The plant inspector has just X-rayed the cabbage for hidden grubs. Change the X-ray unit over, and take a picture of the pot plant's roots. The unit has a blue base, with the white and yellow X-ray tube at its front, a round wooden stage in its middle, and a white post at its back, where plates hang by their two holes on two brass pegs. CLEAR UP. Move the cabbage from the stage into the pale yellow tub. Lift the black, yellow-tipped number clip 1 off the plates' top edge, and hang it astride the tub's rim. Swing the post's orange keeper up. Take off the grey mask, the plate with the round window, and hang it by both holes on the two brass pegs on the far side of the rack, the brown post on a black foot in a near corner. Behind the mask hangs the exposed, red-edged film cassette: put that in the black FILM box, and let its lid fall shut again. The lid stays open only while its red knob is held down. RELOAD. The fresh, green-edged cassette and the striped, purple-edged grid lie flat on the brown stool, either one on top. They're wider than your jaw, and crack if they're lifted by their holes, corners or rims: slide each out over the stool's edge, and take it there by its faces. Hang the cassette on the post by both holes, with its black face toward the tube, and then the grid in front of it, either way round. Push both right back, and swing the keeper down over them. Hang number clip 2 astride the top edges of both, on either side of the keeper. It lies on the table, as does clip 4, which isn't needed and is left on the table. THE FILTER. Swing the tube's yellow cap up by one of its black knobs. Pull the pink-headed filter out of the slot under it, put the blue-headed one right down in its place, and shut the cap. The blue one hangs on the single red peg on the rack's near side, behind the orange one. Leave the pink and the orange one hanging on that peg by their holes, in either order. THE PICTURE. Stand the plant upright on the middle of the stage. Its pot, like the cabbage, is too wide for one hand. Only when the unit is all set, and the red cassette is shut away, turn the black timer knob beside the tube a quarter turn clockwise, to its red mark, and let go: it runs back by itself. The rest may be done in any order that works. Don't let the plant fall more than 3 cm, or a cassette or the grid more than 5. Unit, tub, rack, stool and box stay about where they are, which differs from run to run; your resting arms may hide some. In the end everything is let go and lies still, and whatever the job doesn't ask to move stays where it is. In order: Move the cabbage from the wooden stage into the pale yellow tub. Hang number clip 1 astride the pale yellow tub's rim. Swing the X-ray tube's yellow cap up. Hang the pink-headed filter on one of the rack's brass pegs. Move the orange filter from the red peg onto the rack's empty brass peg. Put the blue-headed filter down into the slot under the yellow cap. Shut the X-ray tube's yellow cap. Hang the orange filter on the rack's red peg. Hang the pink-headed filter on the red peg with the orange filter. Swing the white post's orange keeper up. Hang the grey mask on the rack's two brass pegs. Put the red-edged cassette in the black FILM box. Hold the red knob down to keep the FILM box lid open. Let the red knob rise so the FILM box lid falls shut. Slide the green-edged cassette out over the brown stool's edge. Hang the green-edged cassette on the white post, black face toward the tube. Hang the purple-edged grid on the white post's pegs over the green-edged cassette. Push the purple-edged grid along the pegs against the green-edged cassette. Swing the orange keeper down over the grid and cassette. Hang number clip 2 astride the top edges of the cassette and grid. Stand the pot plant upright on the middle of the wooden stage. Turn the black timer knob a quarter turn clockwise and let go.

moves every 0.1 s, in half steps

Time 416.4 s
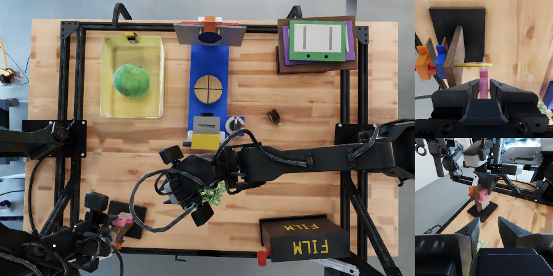C588 R471638215423547456453507588024 L434658194532595501518493598012

L499502493
L499500490
L497500491
L497500491
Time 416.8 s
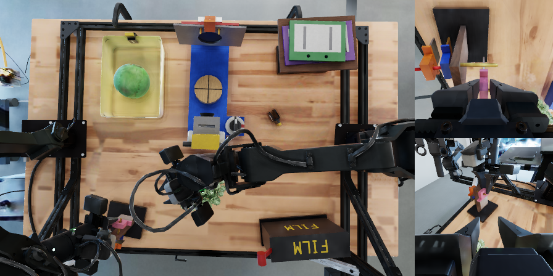C588 R471638215423547456453507588024 L434658193532595501518493598012

L499500493
L500500494
hold
hold
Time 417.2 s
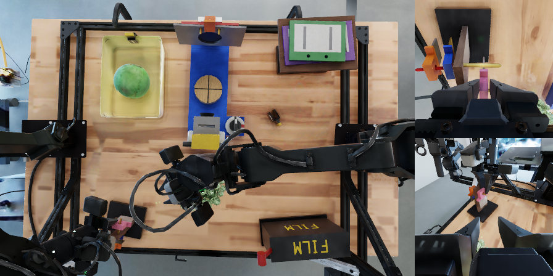C588 R471638215423547456453507588024 L434658192532595501518493598012

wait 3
R492504494501502501500 L501500501500500500514
R482510487503504500500 L500500500501500501507
R478510482506506500500 L500500500501500501505
R476508484506508500500
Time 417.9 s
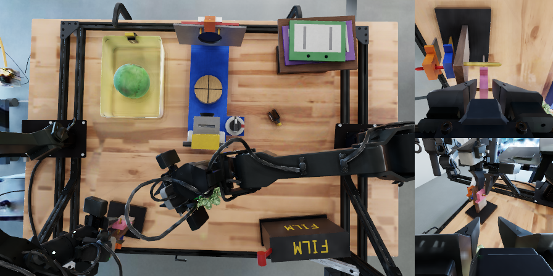C588 R468639212422547459455505589024 L434658192532595501518492598019

R482506487504508499500
R483508485503506500500 L496494501
R482510484504506502500 L494488500
R481512480506508500500 L494486500
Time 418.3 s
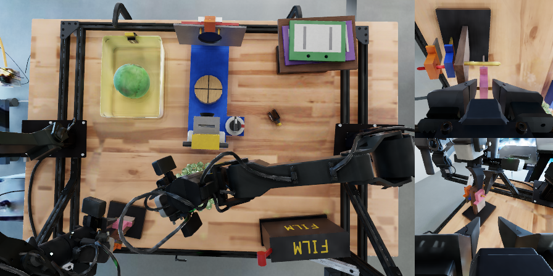C588 R464642209421549464460502591024 L434657192532595502518492598019

R479510481506510500500 L494484500
R479510481506508500500 L494482500
R481512483506508500500 L493482498
R481510480504508502500 L494484500
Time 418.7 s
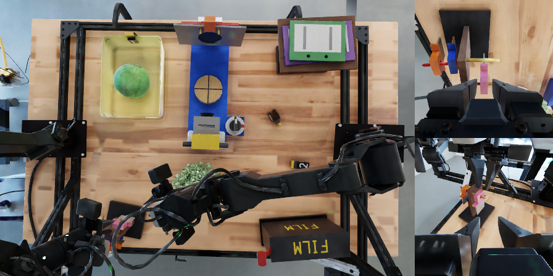C588 R460644205419550471465498594024 L432653192531595501518492598019

R488504487503506500500 L497490500
R489506486503506500500 L494490497503500500500
R488508481504508502500 L493490493504500502500
R485514478506510503500 L492488491506500503500
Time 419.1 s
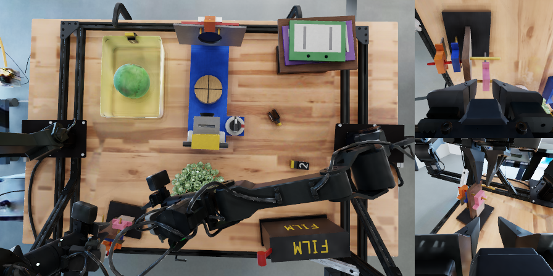C588 R458646202417551476469494595024 L431651191531595503519491598019

R486514477506508500500 L493488490506500503500
R485510478504508502500 L493488490506500503500
R485510478504508502500 L492488488507500502500
R485512478507510502500 L492488488507500502500
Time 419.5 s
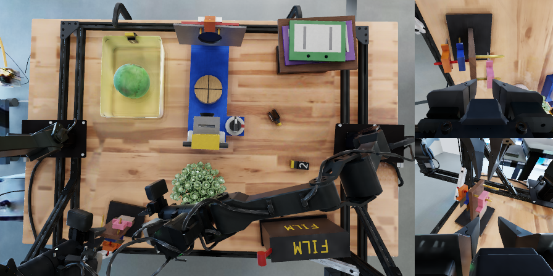C588 R455649197416551483475490596024 L430649188530595507519487597019

R491508484504506502500 L494492494
R495506486503506500500 L493498487504500502500
R495510483503506500500 L489502480506500500500
R493510481503508503500 L487502474508500500500
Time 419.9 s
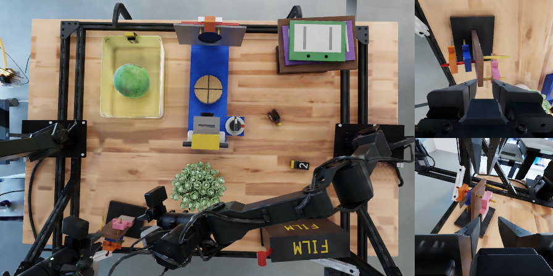C588 R454651194415551488479487597024 L428648185529595511519483597019

R495512477504506504500 L487502474510500499500
R493510479506506503500 L487500474510500499500
R493508481504508502500 L489502477508500500500
R496506487503506500500 L492502483506500500500
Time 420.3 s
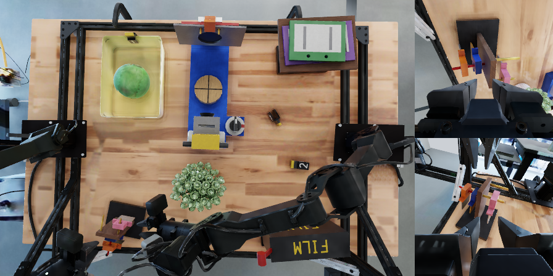C588 R453653190413550494483484597024 L426649181529594517519477596019

R499506490 L493506487
R499502490501502501500 L493508487503500497500
R497500491 L493508487
R500504492501504501500 L493508487
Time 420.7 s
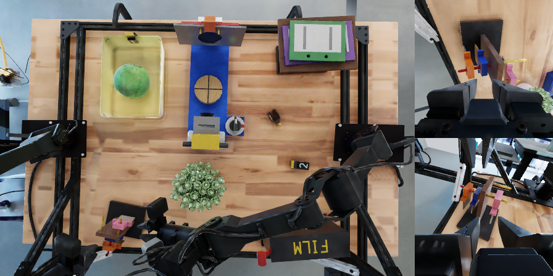C588 R452654188413549496485482597024 L424650178531593518519475595019

R500502494 L493508490501500499500
R499504493 L493508490
R499502493501502501500 L495506491500500497500
R499502496 L497506491
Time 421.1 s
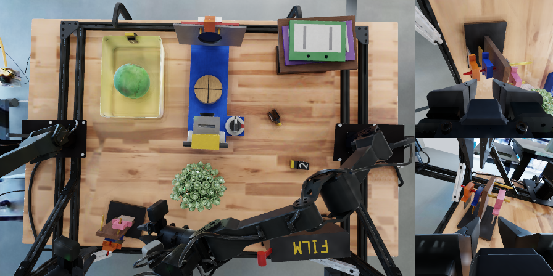C588 R452655187413549497487481597024 L423652176532593518518475595019

R499502496 L496506493501502499500
R500502497 L496506493
R499500499 L497504494501500499500
L499504496
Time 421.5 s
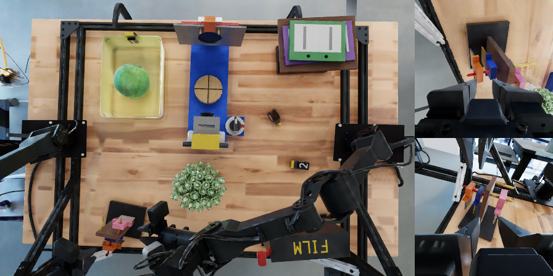C588 R452655186413549498487481597024 L423653175533593519519474595019

L497504497
L496504496500500497500
L496506496
L497506494
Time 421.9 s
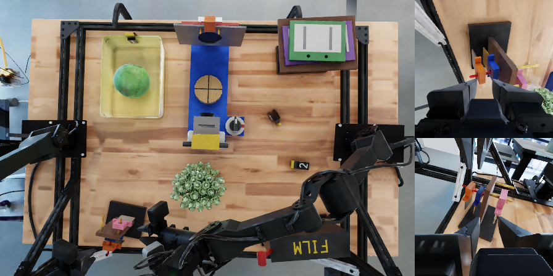C588 R452655186413549498487481597024 L422653174534592519518473595019

L497508497499502499500
L497506497
L496506496
L496504496
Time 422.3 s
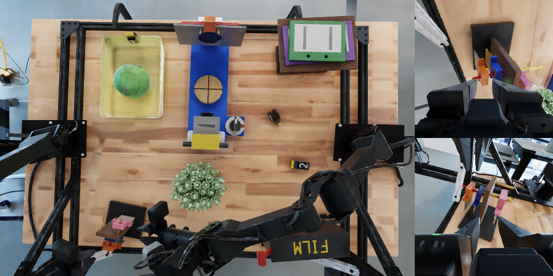C588 R452655186413549498487481597024 L421655173535592518519474595019

L499504499
hold
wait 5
L503506503
L507512504500500497500
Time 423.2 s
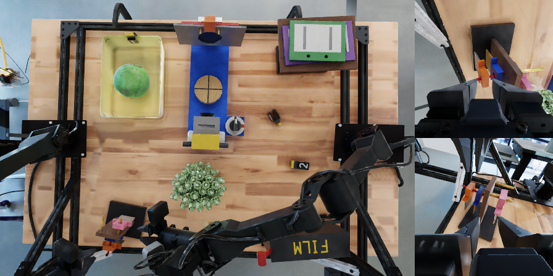C588 R452655186413549498487481597024 L421656173535592518519474595019

L507516507
L506514506
L506512506
L506512506
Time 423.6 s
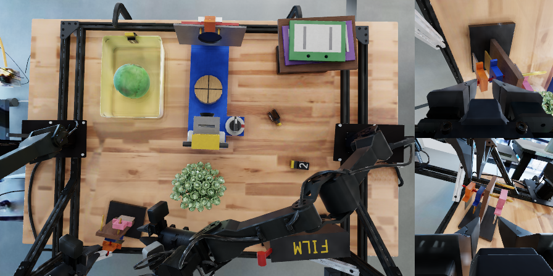C588 R452655186413549498487481597024 L423659175536591518518474595019

L504508504
L504506502
L506506500
L503510500
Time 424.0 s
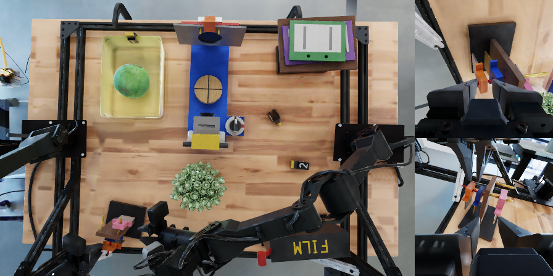C588 R452655186413549498487481597024 L423660175536592518518474595019

L503510500
L503508500
L503508500
L503508500
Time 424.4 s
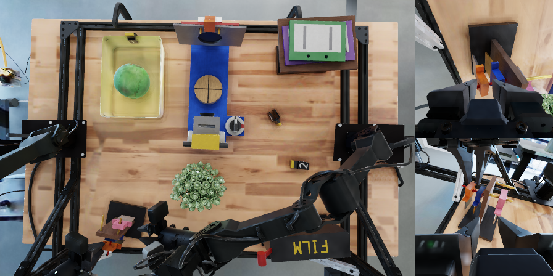C588 R452655186413549498487481597024 L424662175536592518518474595019

L504508499
L503506497
L503508500499500501500
L503508500493500501500
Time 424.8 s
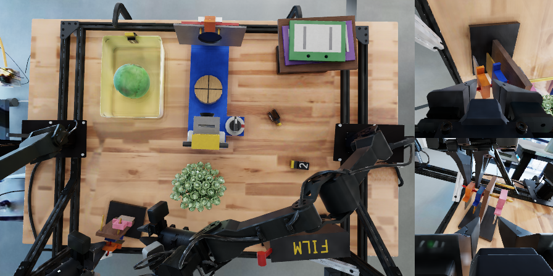C588 R452655186413549498487481597024 L424663175536592517518475595019

L501508499491500503500
L501506499491500503500
L501504499483500502500
L500502497474500505500
